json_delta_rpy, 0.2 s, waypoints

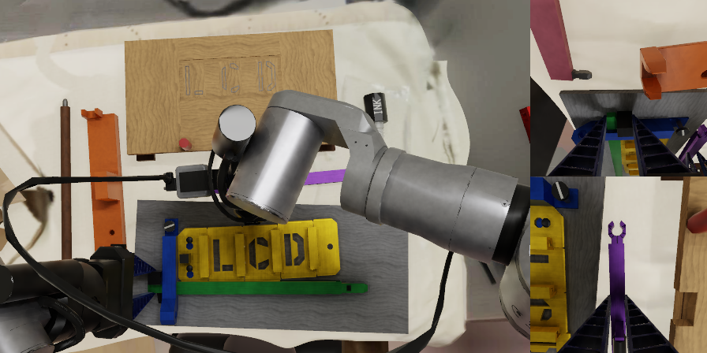R 363 15 7, -5 22 -98, 100 9 -3, 19. L 211 160 6, 0 -30 -95, 100 0 0, 33. Camera 304 1 749, 10 -3 -100, 0 -100 3

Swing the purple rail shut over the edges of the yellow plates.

{"right": {"position": {"x": -5.8, "y": 0.6, "z": 21.5}, "rotation": {"roll": -0.6, "pitch": 0.0, "yaw": 3.1}, "grip": 0.00}, "left": {"position": {"x": 0.2, "y": 0.0, "z": 0.0}, "grip": 0.00}}
